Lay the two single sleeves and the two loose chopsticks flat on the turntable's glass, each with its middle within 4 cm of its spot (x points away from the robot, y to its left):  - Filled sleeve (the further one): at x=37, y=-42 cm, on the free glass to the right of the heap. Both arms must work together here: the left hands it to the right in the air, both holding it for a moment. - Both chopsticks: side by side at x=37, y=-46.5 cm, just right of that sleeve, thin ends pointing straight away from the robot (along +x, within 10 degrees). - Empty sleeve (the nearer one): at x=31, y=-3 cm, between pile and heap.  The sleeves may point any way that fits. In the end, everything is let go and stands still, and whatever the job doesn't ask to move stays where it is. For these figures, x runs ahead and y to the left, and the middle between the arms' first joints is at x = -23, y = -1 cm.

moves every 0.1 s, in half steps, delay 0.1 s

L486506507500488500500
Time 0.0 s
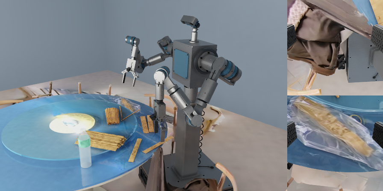C520 R468677777479597489418489556093e492653829 L522691584502600502471498596092e569659581

R496496501 L469510521501476502500
R496496501 L446518534500458500486
L429524541500442500486e467496537
L421526547498436501478e463494542
L417528549498434501487
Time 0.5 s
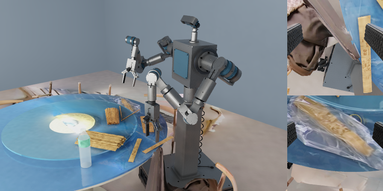C520 R468677777479597489418489556093e492653829 L509696590502600500431501573074e562658589

L412528553501434502481
L412530553501434502488
L425534546498438501483
L438540540500444500490
L462544526501470502494e493498512
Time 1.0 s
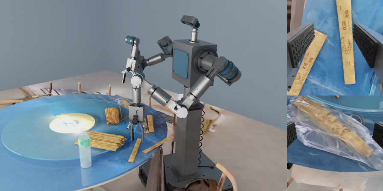C520 R468677777479597488418489557093e492653829 L489705601502600499402502519046e554656601

L482544517e509508489
L494528509
L497508509
L498502508
L498502508
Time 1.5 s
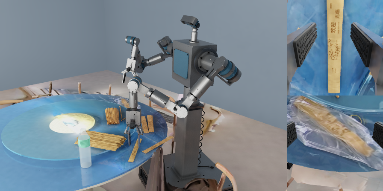C520 R468677777479597488418489557093e492653829 L487710601501600498401501516046e554657602

L498500508
L498500508
L496500508
L497502507
L498502508
L498500508
L497500509
L497502509
L498502508
L497500507
L497500507
L498500508
L498500508
L498502508
L498502508
L497500509
L497500509
L498502508
L498502508
L498500508
L498500508
L499518513
L498536518
L498550518
L500556517
L500544514e515510487
L500530510e509504482
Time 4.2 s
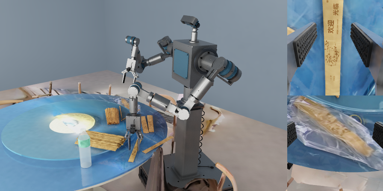C520 R468677777479597488418489557093e492653829 L487722604501600498401501516046e557659602

L499518506
L498514508
L498508508503502501495
L498502508503502501495
L498500508503502501490
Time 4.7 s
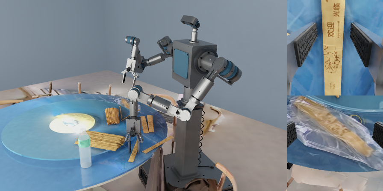C520 R468677777479597488418489557093e492653829 L487724603501600498401501517042e558660600

L498502508503502501490
L498502508503500501490
L498500508503500501490
L497500509501500502490
L497500509501502502490
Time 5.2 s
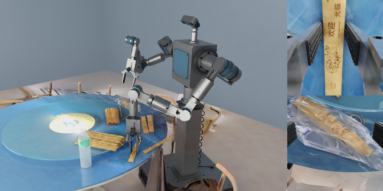C520 R468677777479597488418489557093e492653829 L487724603501600498401501517030e558660600

L498502508503502501495
L498502508503500501495
L498502508503500501495
L497500509503500501505
L497500509
L497502509
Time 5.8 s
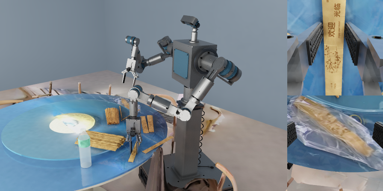C520 R468677777479597488418489557093e491653827 L487724603501600498401501517030e558659600

L498502508
L498500508
L497500509
L497502509
R505500475500496500500 L498478508
R507502449501494497500 L498452508
R512502414499488496491 L497414509
R515502388499484496491e458484425 L497388509
R518502371501482497486e457478413 L487392548
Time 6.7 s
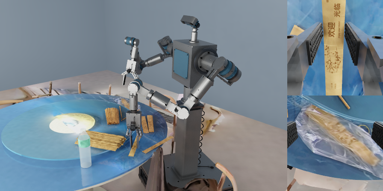C520 R470677761482598487414491551085e487652815 L487708603501600499401501517030e553655602

R519502368501480497493 L480406584
R521502364499480496489 L474444617e457458544
R521502364501480494493 L471478634e467466547
R520502363501480494488 L472494640
R518502364499482496492 L472494643
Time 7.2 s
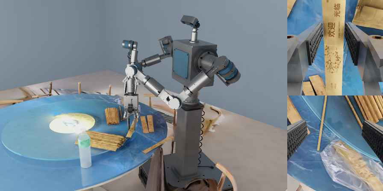C520 R475678726489598485406495535069e481648789 L481696631501600499401501516030e543644612

R521504364499482496488 L473496635
R521504364499480496493e524486389 L475496626e472448544
R520504373499482496490e533490393 L482494597e472446512
R521506382501486494494 L487494567
R513520423501490497495 L493498536
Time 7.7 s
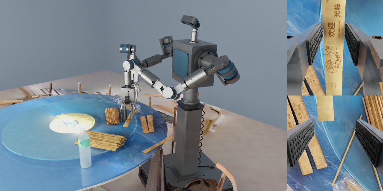C520 R480680692496599484402500519052e485644766 L475695656500600498401501516030e537635622

R506532459e530520470 L498498518e490478482
R501522484e525522483 L501500509e494484480
R504506495 L500498507
L502500511
L502500511
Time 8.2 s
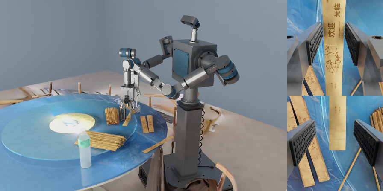C520 R481684687497599483401500517051e490646760 L475695658500600499401500517030e535632620

L501498509
L501498509
L500500510
L501500512
L502500511
L501500509
L500500510
L501500512
L502500511
L501498509
L501498509
L502500511
L501500512
L500500510
L501500509
L501500509
L502500511
L501498512
L501500512
L501500509
L501500509
R496518498 L502500511
R492538496 L502500511
R494544495500500500495 L500498510
R494542495500500500495e527532496 L500498510
R497536495500500500492e530530491 L501500509
R503530493499500498495 L502500511
